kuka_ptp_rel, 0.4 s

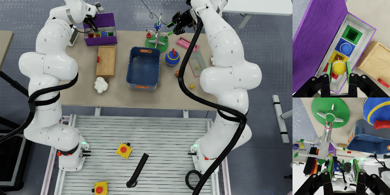R joints 27 24 -24 -89 58 104 69, 658 -157 223, -2 69 -72, -99 -11 -9, 50. L joints -10 31 10 -84 -19 122 61, 736 329 108, 15 -20 -97, -79 -61 0, 36. Camera -184 -23 1149, 39 0 -92, 3 -100 2

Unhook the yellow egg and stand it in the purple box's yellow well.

R: PTP_REL {A1 -9.16, A2 13.81, A3 4.54, A4 11.59, A5 2.13, A6 -3.99, A7 -0.64}
R: GRIP(50.3)
L: PTP_REL {A1 0.11, A2 -0.22, A3 -0.03, A4 -0.17, A5 -0.24, A6 0.04, A7 0.11}
L: GRIP(36.1)
